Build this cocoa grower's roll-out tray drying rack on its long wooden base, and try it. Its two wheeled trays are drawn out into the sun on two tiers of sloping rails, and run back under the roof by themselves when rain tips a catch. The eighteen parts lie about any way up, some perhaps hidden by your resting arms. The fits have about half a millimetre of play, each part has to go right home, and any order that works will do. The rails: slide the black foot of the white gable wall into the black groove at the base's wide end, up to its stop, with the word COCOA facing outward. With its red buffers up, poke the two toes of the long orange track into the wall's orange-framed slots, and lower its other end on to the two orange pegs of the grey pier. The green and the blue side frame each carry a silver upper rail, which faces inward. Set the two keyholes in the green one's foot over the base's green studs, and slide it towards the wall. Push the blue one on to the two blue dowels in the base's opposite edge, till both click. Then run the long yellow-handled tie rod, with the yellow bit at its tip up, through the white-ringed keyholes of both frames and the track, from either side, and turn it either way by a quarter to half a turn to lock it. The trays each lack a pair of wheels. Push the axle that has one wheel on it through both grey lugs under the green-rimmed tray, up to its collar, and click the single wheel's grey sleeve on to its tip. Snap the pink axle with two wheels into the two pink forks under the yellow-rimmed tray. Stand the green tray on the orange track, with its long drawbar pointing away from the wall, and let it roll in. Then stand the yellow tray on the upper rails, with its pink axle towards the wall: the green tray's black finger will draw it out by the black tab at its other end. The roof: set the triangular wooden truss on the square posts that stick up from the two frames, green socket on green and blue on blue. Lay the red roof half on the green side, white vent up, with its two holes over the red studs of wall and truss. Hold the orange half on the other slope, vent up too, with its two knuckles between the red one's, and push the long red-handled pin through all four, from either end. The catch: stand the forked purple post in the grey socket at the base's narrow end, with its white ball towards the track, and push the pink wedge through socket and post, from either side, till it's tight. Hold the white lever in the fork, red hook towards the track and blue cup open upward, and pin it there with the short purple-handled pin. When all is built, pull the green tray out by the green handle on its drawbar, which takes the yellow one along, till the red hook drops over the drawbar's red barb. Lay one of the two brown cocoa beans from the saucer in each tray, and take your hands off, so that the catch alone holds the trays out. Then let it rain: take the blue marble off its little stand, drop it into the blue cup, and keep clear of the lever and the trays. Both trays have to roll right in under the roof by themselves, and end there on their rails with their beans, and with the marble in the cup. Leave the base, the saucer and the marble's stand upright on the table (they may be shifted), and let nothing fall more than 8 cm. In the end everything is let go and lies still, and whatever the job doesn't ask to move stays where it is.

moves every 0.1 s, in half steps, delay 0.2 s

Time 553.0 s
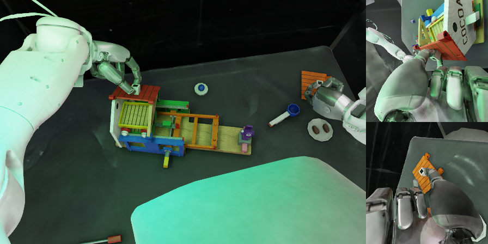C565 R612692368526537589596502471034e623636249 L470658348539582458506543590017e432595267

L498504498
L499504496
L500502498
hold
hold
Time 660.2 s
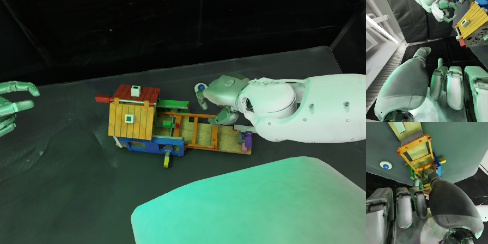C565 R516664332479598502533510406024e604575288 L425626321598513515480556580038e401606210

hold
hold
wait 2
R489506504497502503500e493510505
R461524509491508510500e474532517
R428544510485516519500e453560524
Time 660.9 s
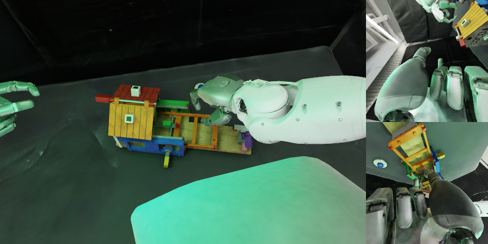C565 R513664332475597502530509405024e601578290 L425626321598513515480556580038e401606210

R413556505480522524500e443576524
R420556500480522524500e447574517
R448538496486516515500e465552508
R479516495494506507500e485522503
R494502501
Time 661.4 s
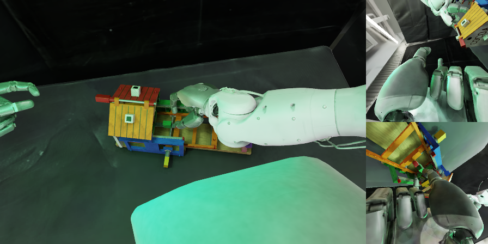C565 R496675334459591494513500401024e591591294 L425626321598513515480556580038e401606210

hold
hold
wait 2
R498506500
R496514499
R497516497
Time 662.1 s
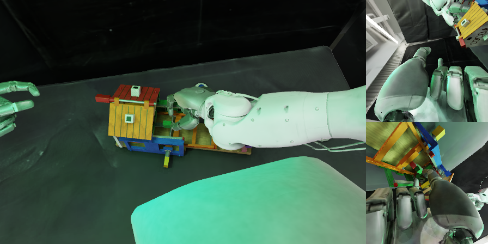C565 R494676334457590494512499401024e589594294 L425626321598513515480556580038e401606210

R497514497
R496512499e483492504
R496508499e483488504
R496504501
R498508500
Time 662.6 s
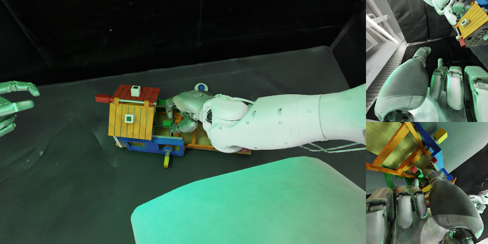C565 R493680334457590493512498401024e587595295 L425626321598513515480556580038e401606210

R498510500
R498508500
R498508500e487492503
R498508500e485490503
R496504501
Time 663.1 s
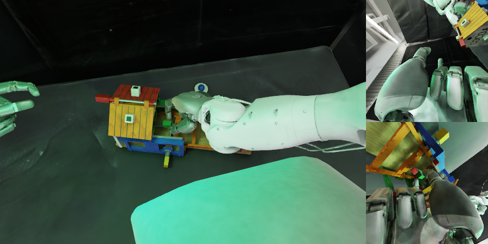C565 R493682334456590493512498401024e585595295 L425626321598513515480556580038e401606210

R498506500
R498506500
R498508500
R498506500
R496502499498500500492
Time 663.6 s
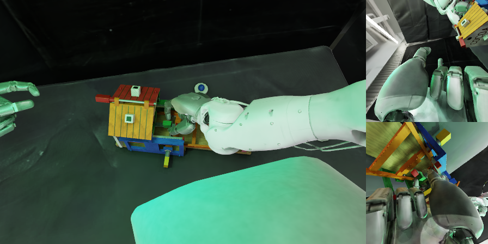C565 R492683334457590494512499401024e583594295 L425626321598513515480556580038e401606210

R494500501498500500492e485488503
R494502499e483488502
R498500502502500500483
R500500500502500500483
R500500500500500500489
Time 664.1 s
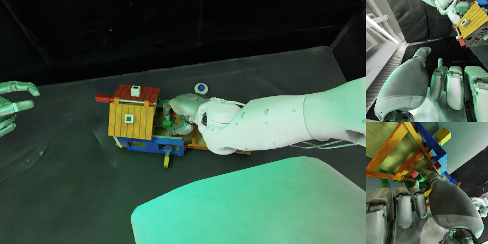C565 R491684334457590493512498401015e580593296 L425626321598513515480556580038e401606210

R500500500500500500489
R500500500500500500489
hold
hold
hold
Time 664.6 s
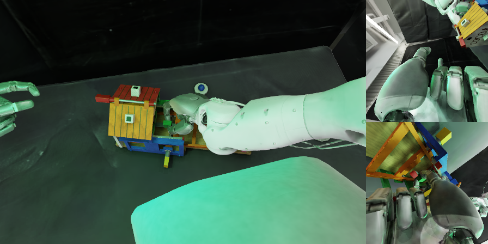C565 R491684334456590493511498401013e580593296 L425626321598513515480556580038e401606210

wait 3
R502500500
R504500499
R506500499
R508500500
R513498499
R515498497
R521498499e506484499
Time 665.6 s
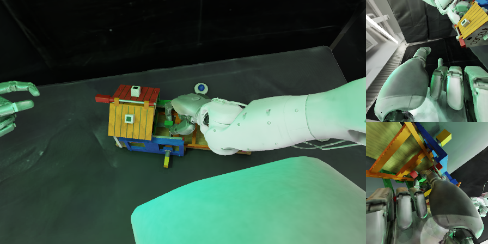C565 R493684334456590493511498401013e581593295 L425626321598513515480556580038e401606210

R525498498e510482500
R527498498
R528498496
R530496497
R523498497
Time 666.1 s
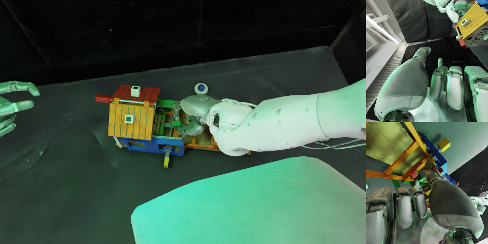C565 R498683333456590493511498401013e585590295 L425626321598513515480556580038e401606210

R521498499
R525498498
R530498497
R530498497
R527496498
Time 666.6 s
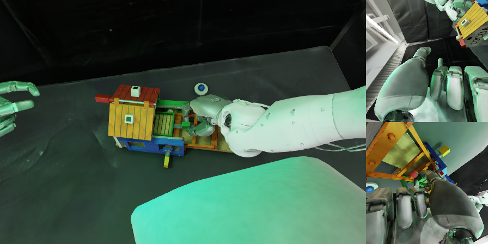C565 R505683332456590493511498401013e590588294 L425626321598513515480556580038e401606210

R527496498
R528498496
R530498497
R530498497
R527498498
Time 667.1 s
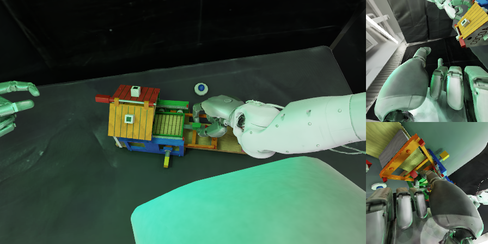C565 R512682331456590493511498401013e596586293 L425626321598513515480556580038e401606210

R527496498
R528496496
R530498497
R527498498
R523498497
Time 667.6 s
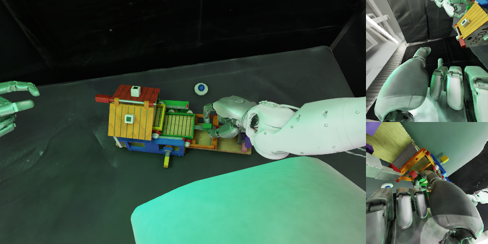C565 R520682330456590493511498401013e601584291 L425626321598513515480556580038e401606210

R515498499
R515498499
R517498498
R517498498
R517500498
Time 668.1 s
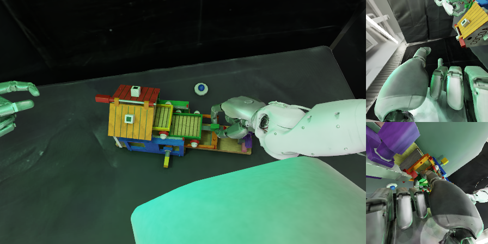C565 R525681330456590493511498401013e605583289 L425626321598513515480556580038e401606210

R510500500
R508500500
R511498498
R511498498
R509500498
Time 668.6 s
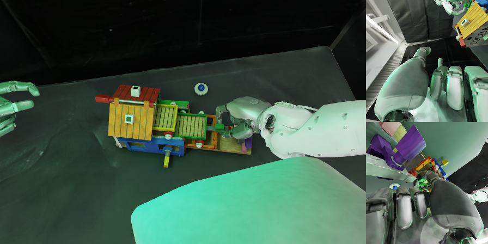C565 R528681329456590493511498401013e607583288 L425626321598513515480556580038e401606210

R509500498
R508500500
R508500500
R508498500
R509498498
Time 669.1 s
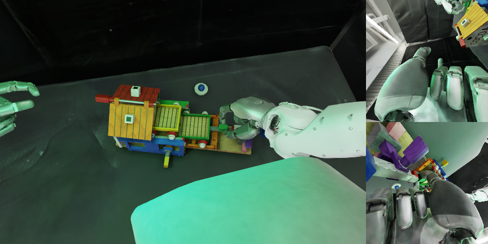C565 R530681329456590493511498401013e609582287 L425626321598513515480556580038e401606210

R504500499
R504500499
R506500499
R508500500
R506500499
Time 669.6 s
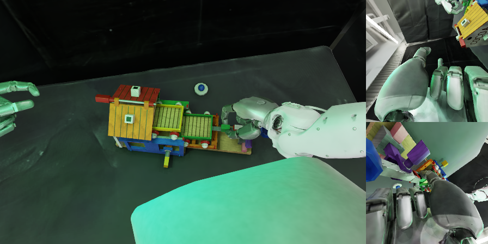C565 R532681329456590493511498401013e610582286 L425626321598513515480556580039e401606210

R506500499
R506498499
R507498497
R504500499
hold
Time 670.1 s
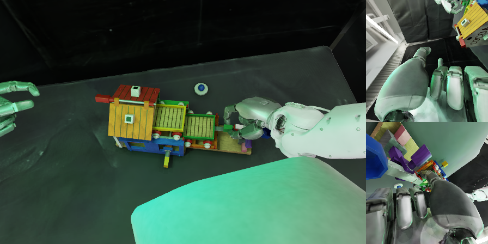C565 R534681329456590493511498401013e611582285 L425626321598513515480556580039e401606210

hold
hold
hold
R500500500500498500514
R500500500500498500506
hold
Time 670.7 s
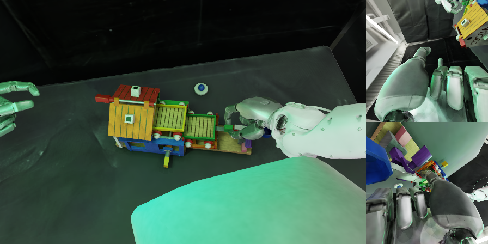C565 R534680329456590493512498401013e611582285 L425626321598513515480556580039e401606210

hold
hold
hold
hold
R504500499500502500508
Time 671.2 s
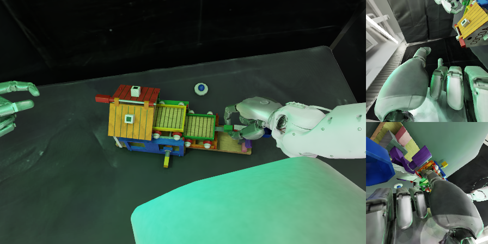C565 R534680329456590493512498401017e611582285 L425626321598513515480556580039e401606210

R506498499500502500508
R504496501500500500505
hold
hold
hold
hold
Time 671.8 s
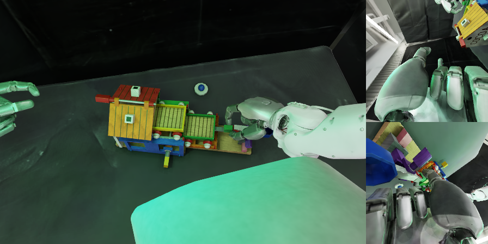C565 R535680328457590493512498401023e612581285 L425626321598513515480556580039e401606210

R500488500
R498476500
R496472499
R496472499
R498472500
R498472500
R498484500
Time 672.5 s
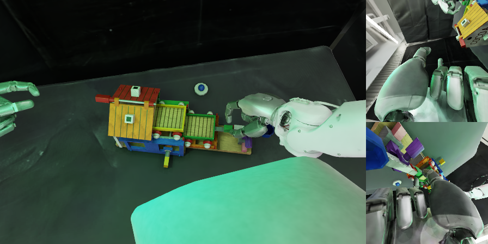C565 R534674328456590493512498401023e614578283 L425626321598513515480556580039e401606210

R500496502
hold
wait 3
R495494497e493492503
R482482488498496502500e480472506
R472464481495490505500e461444508
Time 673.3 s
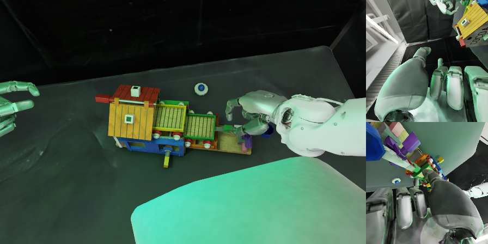C565 R534671328457590493512498401023e613575282 L425626321598513515480556580039e401606210

R473450482493490503500e444420503
R484440488496494499500e433404495
R498434500e428400481
R514430511505504497500e431402470
R524432522509508496500e437414461
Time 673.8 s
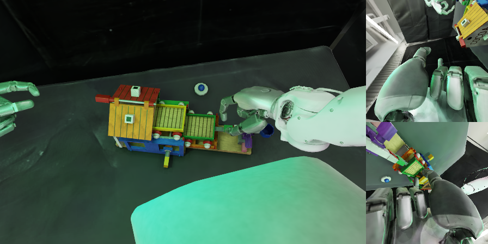C565 R529658324455588486517493402023e601556281 L425626321598513515480556580039e401606210

R525442524511508498500e451436464
R517462516509506498500e469462474
R507484506e488484489
R502496502
hold
